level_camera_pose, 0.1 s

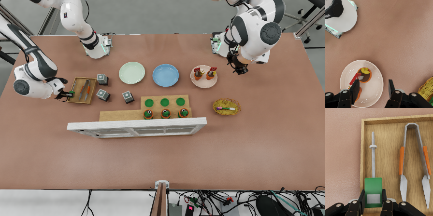R -673 892 415, -3 95 32, 99 6 -9, 30. L 394 693 495, 11 95 29, 53 19 -83, 54. Camera 935, -2 94 33, 100 2 0
R332723354497595532599506491030 L598673374511595529553519417054

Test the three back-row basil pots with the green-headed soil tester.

R335725353503595532600500491018
